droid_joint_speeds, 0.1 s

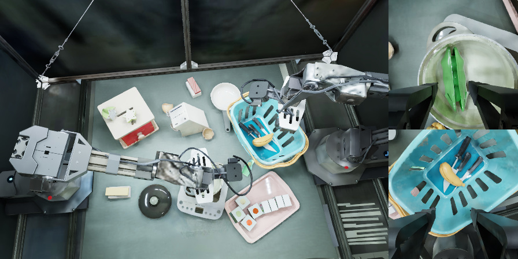R joints -20 -23 28 -1 84 2, 80 -251 203, 1 0 -100, 94 -35 1, 44. L joints -10 25 -4 16 63 -18, -31 -7 81, 23 -14 -96, -97 -3 -22, 39. Camera -202 22 878, 38 -2 -93, -9 -100 -2

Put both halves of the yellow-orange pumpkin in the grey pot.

[0.00, 0.00, 0.00, 0.00, 0.00, 0.00, 0.29, 0.01, -0.21, -0.11, -0.01, 0.27, 0.01, 0.41]
